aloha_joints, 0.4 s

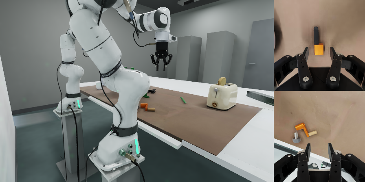R joints 0 -38 10 -138 6 100 -15, 343 -317 272, -1 0 -100, 42 -91 0, 42. L joints 14 -5 -18 -147 -3 142 90, 441 417 24, -2 0 -100, -100 -3 2, 54. Camera -346 -914 327, 62 75 -22, 77 -64 0
[0.237, -0.081, -0.315, -2.563, -0.044, 2.478, 1.572, 0.61, 0.003, -0.658, 0.179, -2.408, 0.099, 1.753, -0.259, 0.48]

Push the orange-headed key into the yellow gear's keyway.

[0.238, -0.068, -0.317, -2.580, -0.037, 2.526, 1.564, 0.62, 0.006, -0.656, 0.179, -2.405, 0.100, 1.752, -0.261, 0.48]
